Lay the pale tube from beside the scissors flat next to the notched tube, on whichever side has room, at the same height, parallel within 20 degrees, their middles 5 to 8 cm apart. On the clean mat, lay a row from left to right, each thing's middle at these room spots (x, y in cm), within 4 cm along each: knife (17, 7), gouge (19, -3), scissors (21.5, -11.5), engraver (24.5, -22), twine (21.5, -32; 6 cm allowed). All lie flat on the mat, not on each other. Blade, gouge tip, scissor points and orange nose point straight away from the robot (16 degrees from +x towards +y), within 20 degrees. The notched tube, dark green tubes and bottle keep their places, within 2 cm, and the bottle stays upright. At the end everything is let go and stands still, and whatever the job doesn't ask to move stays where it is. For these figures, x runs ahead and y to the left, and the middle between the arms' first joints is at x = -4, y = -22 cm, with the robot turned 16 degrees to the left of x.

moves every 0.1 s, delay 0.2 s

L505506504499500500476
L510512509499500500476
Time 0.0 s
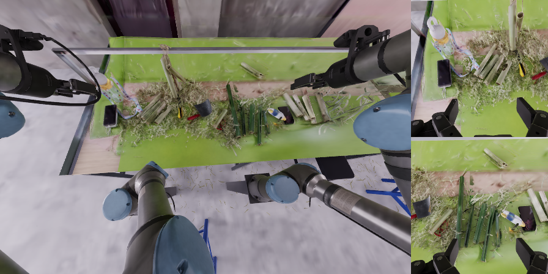C567 R601584341497587550600500507088 L400586326498587549600499506088

L520526519497499500477
L525534525496499500493
L534545532493499499500
L537548535492499499500
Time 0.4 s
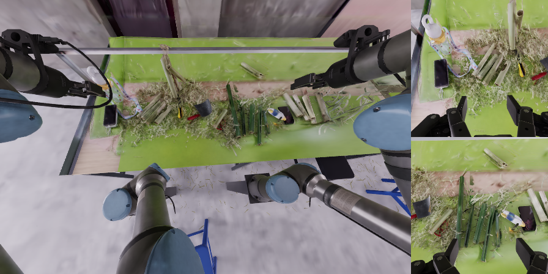C567 R601584341497587550600499507088 L404591331498588547600499506064

L541552537490499499500
L540552537490498500500
L540552537489498499500
L540551538489498499500
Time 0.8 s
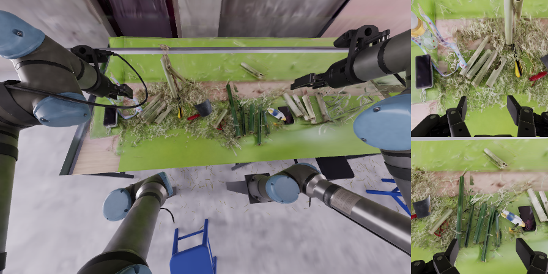C567 R601584341497587550600499507088 L418608343498592538600499508064

L540550538489498499500
L540551538489498500500
L539551537489498499500
L540551537489498499500
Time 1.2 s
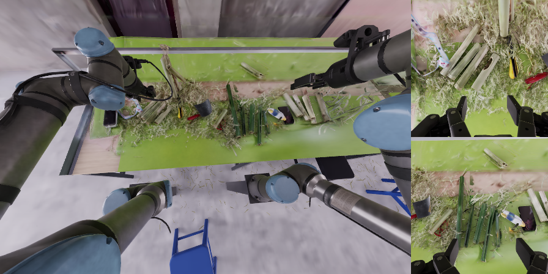C567 R601584341497587550600499507088 L432627356498597525599499510064

L539553536490498499500
L538554536490499499500
L535557534491499499500
L534559532491499499500
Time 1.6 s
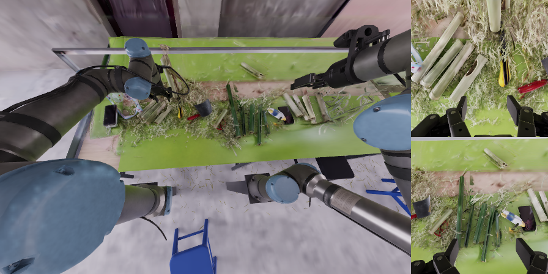C567 R601584341497587550600499507088 L447646369499599511599500513064

L528559525493498499500
L523555521495499499500
L514542514
L510531510
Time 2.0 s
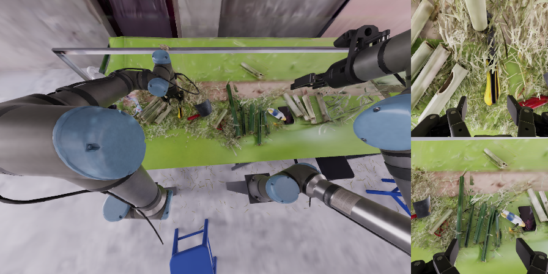C567 R601584341497587550600499507088 L458666380500600501599500514064

L504515504
L502507502
hold
hold
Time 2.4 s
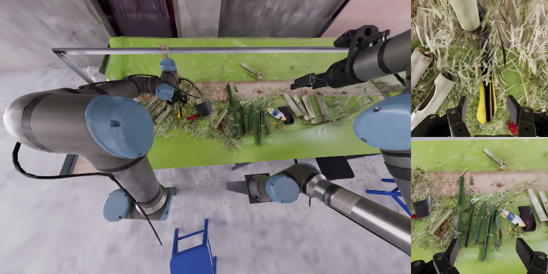C567 R601584341497587550600499507088 L461676383500600500599500514064

L500510498500498500500
L500519496500496500500
L500524496500496500500
L500521497500497500500
L500518499
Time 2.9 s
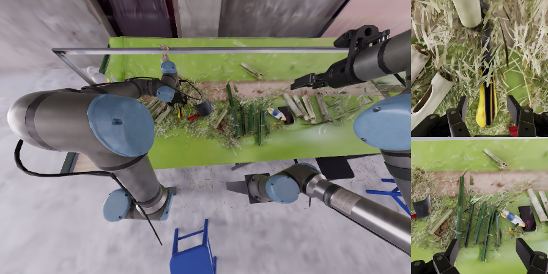C567 R601584341497587550600499507088 L461680382500600500599500517064

L500517499
L500512500
L500508499
L500503500499500500460
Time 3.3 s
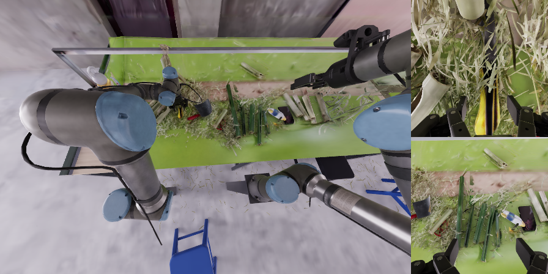C567 R601584341497587550600499507088 L461687382500600500598500519064

L500502500499500500460
L500500500500500500460
L500499500500500500460
L500499500500500500463
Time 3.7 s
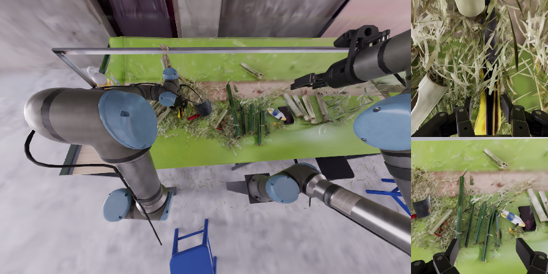C567 R601584341497587550600499507088 L461688382500600500598500519043

L500499500500500500463
L500500500500500500463
hold
hold
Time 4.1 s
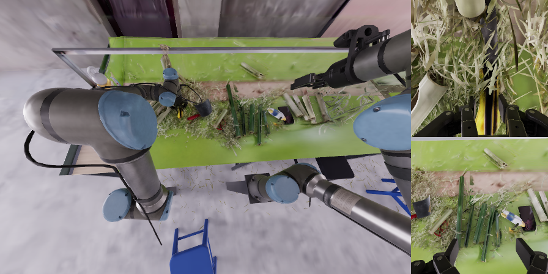C567 R601584341497587550600499507088 L461688382500600500598500519037

hold
L501497492
L503495483
L505491463
L506489451
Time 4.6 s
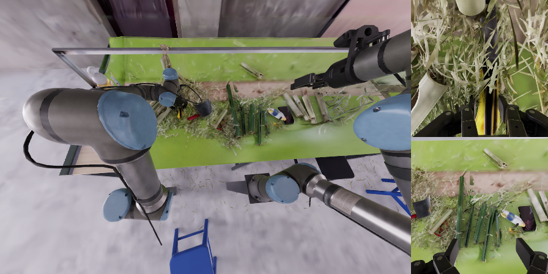C567 R601584341497587550600499507088 L461687380500600499598500519037

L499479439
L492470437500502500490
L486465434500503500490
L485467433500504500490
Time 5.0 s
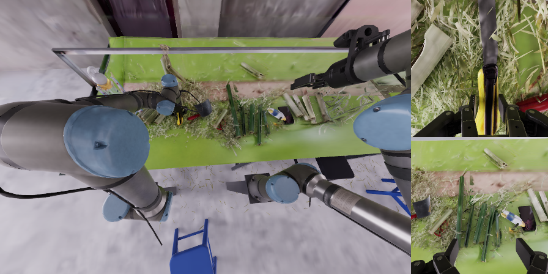C567 R601584341497587550600499507088 L462682362500600499598500519037

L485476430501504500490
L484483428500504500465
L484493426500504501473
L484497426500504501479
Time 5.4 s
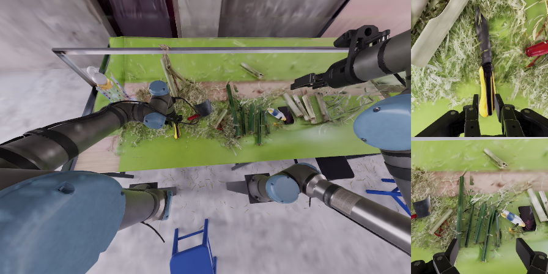C567 R601584341497587550600499507088 L458672341500600500599500515028

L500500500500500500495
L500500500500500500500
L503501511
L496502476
